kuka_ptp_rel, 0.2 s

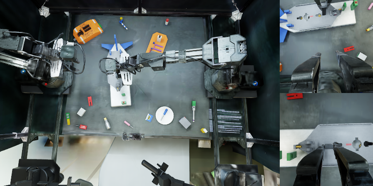R joints -2 23 -2 6 33 -12, -4 106 121, -6 57 -82, 99 12 1, 15. L joints -7 -48 40 4 70 -8, -7 265 256, 0 -48 -88, -100 0 0, 27. Camera -248 -16 963, 18 0 -98, 3 -100 0

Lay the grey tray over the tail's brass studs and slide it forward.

R: PTP_REL {A1 0.00, A2 -0.02, A3 0.07, A4 0.00, A5 0.09, A6 0.01}
R: GRIP(0.0)
L: GRIP(27.5)
